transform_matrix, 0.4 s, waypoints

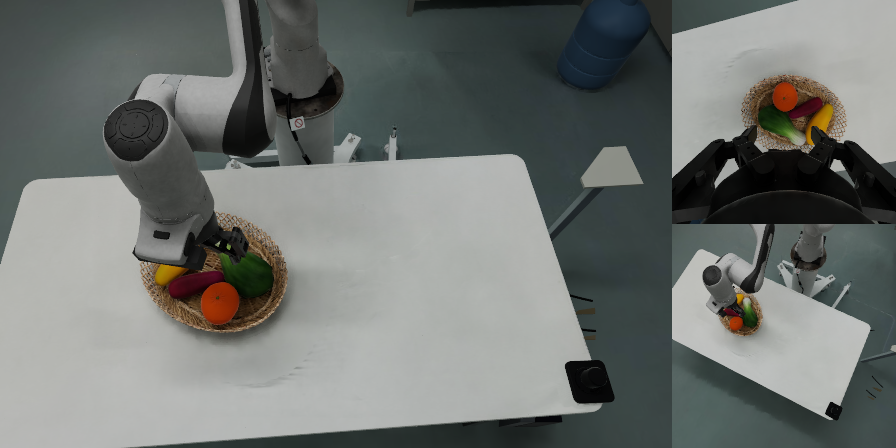R 542 -283 187, 0 0 -100, -43 -90 0, 85. Camera 905 -168 887, -45 14 -88, 28 96 1
matrix: 0.901 -0.434 0.003 0.542 -0.434 -0.901 -0.001 -0.283 0.003 0.000 -1.000 0.187; gripper: 0.085

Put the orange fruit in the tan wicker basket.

matrix: 0.904 -0.428 -0.004 0.537 -0.428 -0.904 0.006 -0.279 -0.006 -0.003 -1.000 0.191
